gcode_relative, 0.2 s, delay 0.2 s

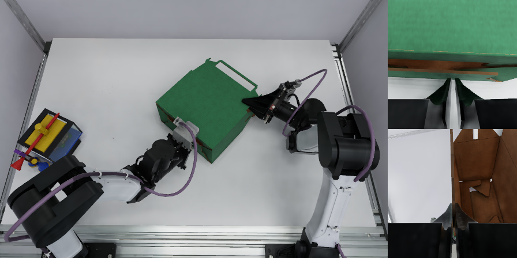R 438 -171 117, 56 83 0, -15 9 -98, 3. L 316 6 40, 71 -57 -42, -63 -78 0, 0. Camera 1 -7 860, 42 0 -91, 1 -100 0

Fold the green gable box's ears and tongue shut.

T1 G91 G1 X0.4 Y0.0 Z-0.3 A0.0 B0.0 C-0.2 S0.0
T2 G91 G1 X-0.6 Y0.7 Z-1.1 A0.1 B0.0 C0.1 S0.0
